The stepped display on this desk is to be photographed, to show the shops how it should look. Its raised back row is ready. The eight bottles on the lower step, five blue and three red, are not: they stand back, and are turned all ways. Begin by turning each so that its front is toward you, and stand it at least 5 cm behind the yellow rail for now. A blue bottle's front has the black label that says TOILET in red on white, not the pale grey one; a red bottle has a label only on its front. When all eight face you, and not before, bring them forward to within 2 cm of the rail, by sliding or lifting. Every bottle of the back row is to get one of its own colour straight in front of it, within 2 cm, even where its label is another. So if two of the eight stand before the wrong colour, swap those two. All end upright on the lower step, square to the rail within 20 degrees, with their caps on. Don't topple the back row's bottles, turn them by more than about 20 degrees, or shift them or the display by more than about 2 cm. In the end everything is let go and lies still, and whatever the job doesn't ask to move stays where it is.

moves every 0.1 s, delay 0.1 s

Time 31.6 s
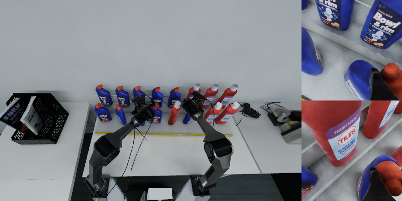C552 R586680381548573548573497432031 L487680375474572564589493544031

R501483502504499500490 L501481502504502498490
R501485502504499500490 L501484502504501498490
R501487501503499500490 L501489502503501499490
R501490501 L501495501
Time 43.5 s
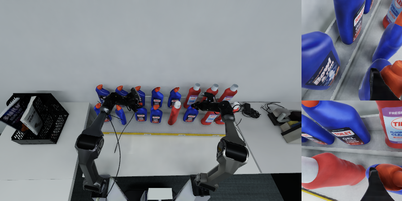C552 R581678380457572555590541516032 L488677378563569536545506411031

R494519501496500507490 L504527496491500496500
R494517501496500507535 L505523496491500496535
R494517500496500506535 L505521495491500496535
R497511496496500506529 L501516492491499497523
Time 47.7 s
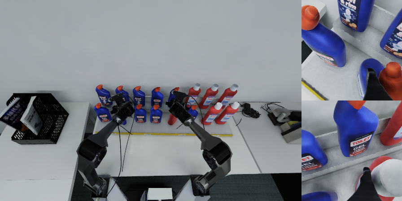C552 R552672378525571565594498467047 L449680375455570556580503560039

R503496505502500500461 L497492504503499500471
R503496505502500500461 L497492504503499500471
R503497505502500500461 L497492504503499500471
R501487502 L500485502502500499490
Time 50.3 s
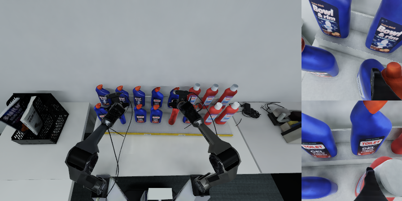C552 R552668379501572569600500499040 L449676376481571568596501527030

R490493505504464504490 L509493507506536497490
R489493504503464504490 L510494507505532496490
R488493504503464505490 L509494508504531496490
R487493504503465506490 L510493508504530495490
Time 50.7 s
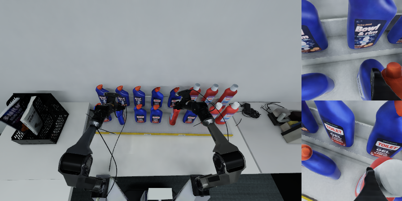C552 R551668378472572563592500540040 L450676377511571569599500484030

R487495504502467506490 L510493507504529495490
R488496503501475506490 L510493507503522494490
R489496502501482506490 L509493506503516494490
R491501502501491506490 L506501506502507494490
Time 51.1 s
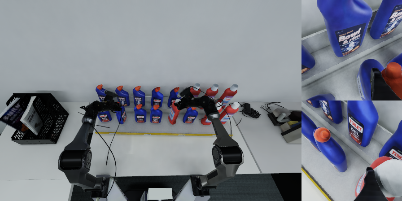C552 R549667379452571551573500568040 L451675377533570563589500454029

R493505501502497506490 L502509507502501495490
R494510502501500506490 L502514506501498495490
R495513502499501506490 L501517506500497495490
R495513501497501506505 L502521504497497495506
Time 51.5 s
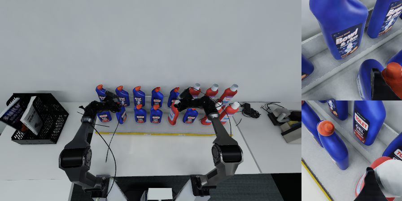C552 R549670378450571549568498573040 L451678377536570562586502449029

R496515501496501505500 L502522502495498495500
R496514501495501505535 L502519501495497494537
R496516500495501505535 L502521501495497494537
R498512497494502504523 L501516497495497495525
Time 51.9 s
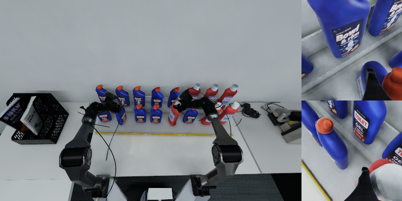C552 R549671378450571550569498573060 L451680378535569563586502449050

R500508493494503504500 L500513492494497496506
R502501488494514504500 L499506486494489498500
R504497485493525504500 L499500483495482499500
R502497486493536504500 L502499483495474500500
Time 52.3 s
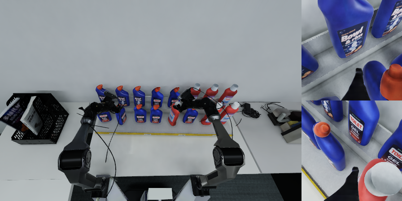C552 R551667377454570555575496566073 L449676377530569566589504455065

R497500487493541504500 L507501485496471500500
R495505490493543505500 L508505489495469500500
R496509492494544504500 L506509491495469501500
R497512494494542504500 L505511494495470502500
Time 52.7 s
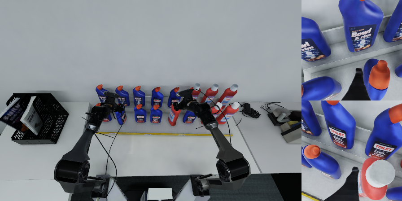C552 R551660374480569570596497529073 L450669373506568573598510482065

R499512495494540503500 L504511494494470502500
R501517497493532501500 L502515495494475502500
R502523497492525500500 L501520496493479502500
R502527497491515499500 L501524496492487501500
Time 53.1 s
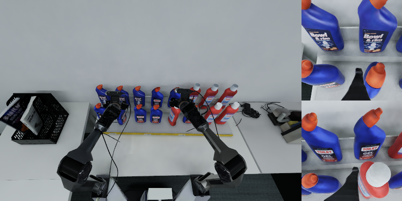C552 R550655373506566575600502491073 L451664372483566573598514511065

R500528497491508498500 L502525497492493500500
R499529498491504498500 L502526497492496500500
R498530498491503498500 L503527497492498500500
R498530498491502498500 L503527497492498500500
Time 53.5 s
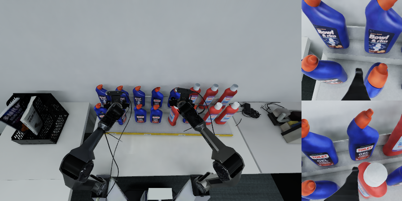C552 R551655373512566574598502483073 L450664372477565572597515518065

R498530498491502498500 L504527497492498500500
R498526498492501498500 L503524497493498500500
R498518497494501499500 L502517496495499499500
R499510498496501500500 L501510497497500499500
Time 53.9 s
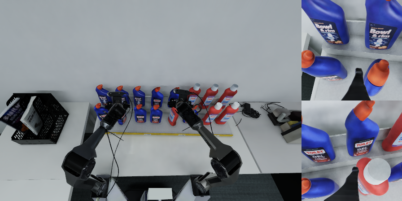C552 R551660373514570570598499481073 L451668372476568569597516519065

R499504498 L501505498
hold
hold
hold
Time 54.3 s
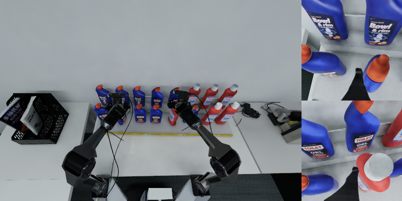C552 R551662372515572568598498481073 L451670371476570567597515519065

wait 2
R502504507502500500500 L496504506501499501500
R505508513503501500500 L493509512502498502500
R505517517503502500496 L493517517502497501495
R506522520502504500500 L493521519502496500495
R506520518502504500488 L494519517502496500488
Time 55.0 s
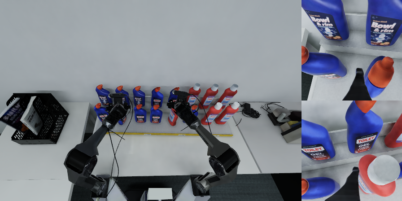C552 R550666375515571569598500479071 L451674374474570567597517520063

R505515514502503500490 L496514513502496500491
R505507509502501499460 L497506509502498500460
R504502506502500499460 L497501505502499500460
R504499505502500499460 L498498504502500500461
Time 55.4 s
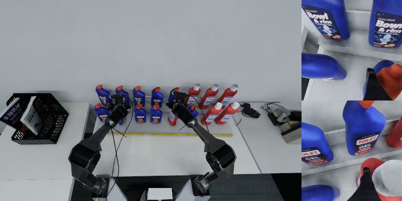C552 R551671378517571568597500476043 L450680377472570566596517523035

R504499504502500499461 L499498503501500500470
R504499504502500499461 L499498503501500500470
R504499504501500499461 L499498503501500500470
R502490502 L501489501
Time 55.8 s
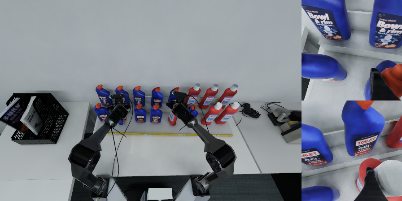C552 R551671378517571569597500476040 L449680377472570566596517523031

R500481499 L503479500501500498490
R500482499 L503481499
R500483499 L503482499
R500483499 L502482501503500499490
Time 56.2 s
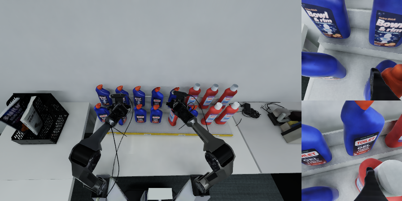C552 R551671378518572567597499475040 L450679377472571564596517523031

R499483499 L501482501504500499490
R499483499 L501482502504500499490
R499484500 L501482502504500499490
R499484500 L501483502504500500490
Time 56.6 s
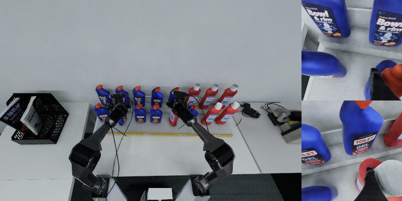C552 R552671378519573566597498475040 L450679376472572564596516524031

R498486501503499501490 L501485502504500500490
R498488502503499502490 L501488502503501499490
R499491501 L501491501
R500494500 L501493501
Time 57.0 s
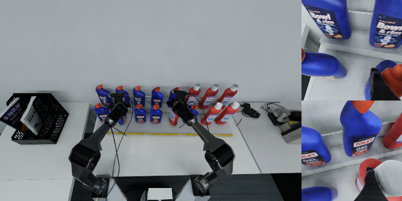C552 R552669378519572567597498475039 L450677377472571564596516525031

R499496500 L500496501
R499497500
hold
hold
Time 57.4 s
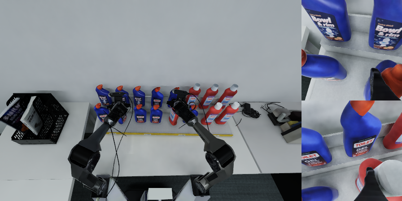C552 R552667378518572568597499475039 L450676377472570565596516524031

hold
hold
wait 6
R500501501500496500490 L501501500501504499490
R501503501500492501490 L501502500501509499490
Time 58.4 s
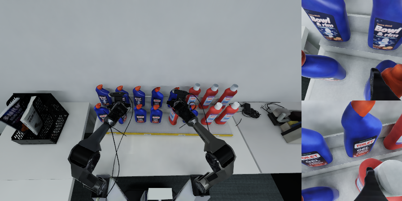C552 R551667378517571568597499476040 L450675377473570566596515523031

R498502501500481501490 L503502501502520499490
R498502502501472501490 L502502501502529500490
R497501502501466500490 L502502502502532500490
R496499503503464501490 L503500503502532500490
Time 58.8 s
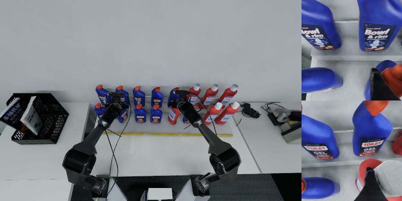C552 R551667378501571570600501498040 L450675377489569571599513502031

R494499504502464502490 L504500503502531499490
R492498504502465502490 L506501503501531499490
R490497503502463503490 L508500502501536498490
R489496503502460503490 L509499502501540497490
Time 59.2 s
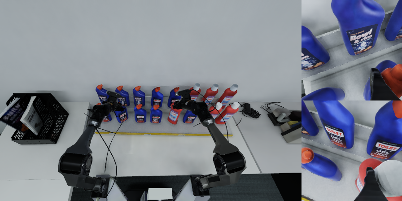C552 R550667378473571565593501538040 L450675378516569570593513466031

R489498502502461504490 L511499502502542496490
R488499501501463504490 L513498501502541495490
R489500500500472505490 L513498499501531495490
R490500499499480505490 L512498497500522495490
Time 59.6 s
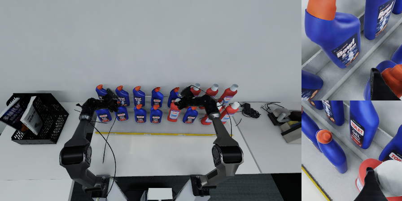C552 R549665379449570550569499572040 L451674379544568558570515430031

R492507499498490506490 L509506498499511495490
R494512499498496507490 L506513500498504495490
R495516500497500507490 L506517501497501494490
R496519500496501507490 L505520500496500494490
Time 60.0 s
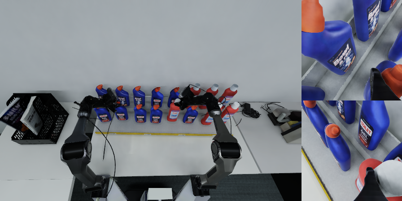C552 R549667379443569544560499580040 L451675379550568553559518421030

R497520499494501506505 L505525498494500494505
R498522499493500504500 L504527496492501495500
R497520499492500504535 L504523495492500495536
R497518499493500504535 L505521495492500495536
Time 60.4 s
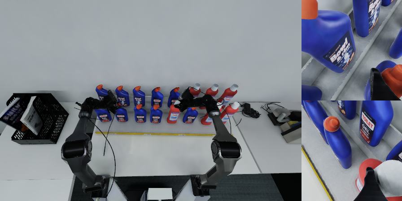C552 R549671378443570543560500580045 L451679379550569552559517421036

R500515495492500504523 L501515492493500496524
R504512491492500503500 L497510488493500497505
R517506486489508505500 L484501482495492499500
R527500481487515507500 L472494477496483501500
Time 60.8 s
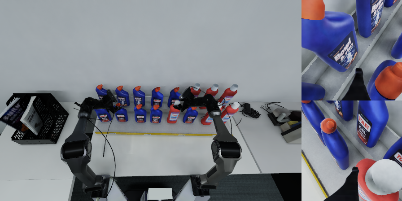C552 R551669379443569545562499579073 L449677379549568555561519423065

R545505480482530512500 L454496478497468504500
R558514480478541516500 L441501481497457507500
R562525485476549521494 L442511487496453508500
R561531490478553523494 L448517492495454508500
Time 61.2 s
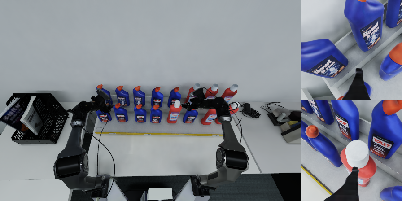C552 R567663375454568557584512553072 L433666374519567572581530450065

R547532494481548522495 L465523494493462506500
R535531495485541521500 L476526495492468505500
R520527495488529516500 L485527495492477503500
R511524495491520512500 L491526495492484502500
